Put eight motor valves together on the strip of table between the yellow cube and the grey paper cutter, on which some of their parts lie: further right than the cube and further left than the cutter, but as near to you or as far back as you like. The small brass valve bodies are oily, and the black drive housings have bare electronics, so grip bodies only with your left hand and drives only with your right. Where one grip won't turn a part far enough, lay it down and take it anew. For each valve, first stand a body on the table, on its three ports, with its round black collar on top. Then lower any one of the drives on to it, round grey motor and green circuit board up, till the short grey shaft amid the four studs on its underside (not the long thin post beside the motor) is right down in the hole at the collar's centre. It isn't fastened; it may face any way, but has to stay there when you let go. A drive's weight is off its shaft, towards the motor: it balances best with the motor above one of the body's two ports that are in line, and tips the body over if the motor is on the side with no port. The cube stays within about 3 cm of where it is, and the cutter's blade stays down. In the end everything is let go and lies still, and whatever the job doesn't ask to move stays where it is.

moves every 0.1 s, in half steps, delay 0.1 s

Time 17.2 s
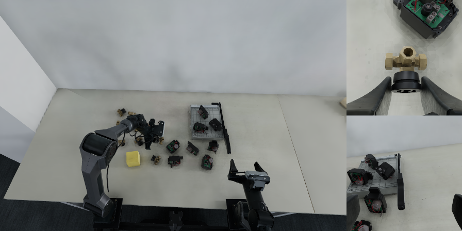C557 R578695323506528596599512491100 L479729367531595506484512402030

L505486539518536527490
L504484544520534528490
L503482546520534528490
L503484550521534529490
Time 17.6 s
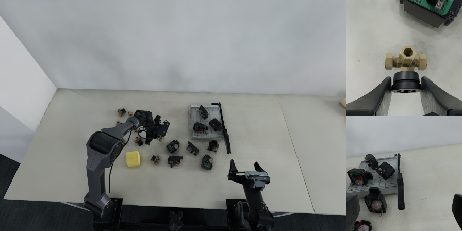C557 R578695323506528596599512491100 L480729372520597510463517408030

L504486551523532530490
L503490553522532532490
L505494554522530532490
L506494555524530533490
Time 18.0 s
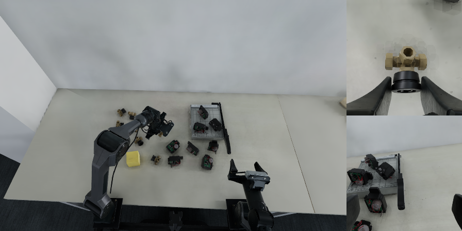C557 R578695323506528596599512491100 L481729381505598519441518421030

L508492556525530531490
L511486558526530532490
L515482561526530532490
L519478561528528531490
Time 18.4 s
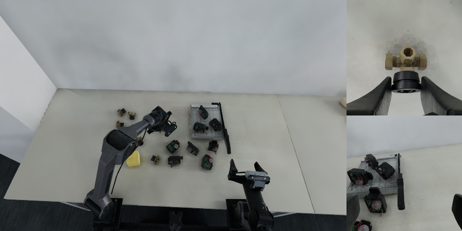C557 R578695323506528596599512491100 L482730389492595531425514436030

L522476561529528532490
L526472561530528530490
L529468561530528530490
L535466560531526528490
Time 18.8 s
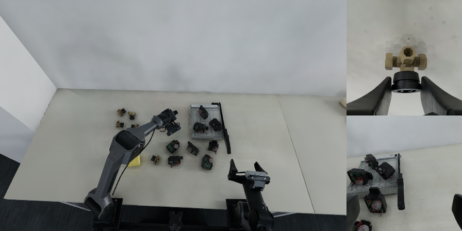C557 R578695323506528596599512491100 L486730397483587546413508452030

L536464553530524527490
L526468540524518521490
L517484528517512514490
L510496521514506507490
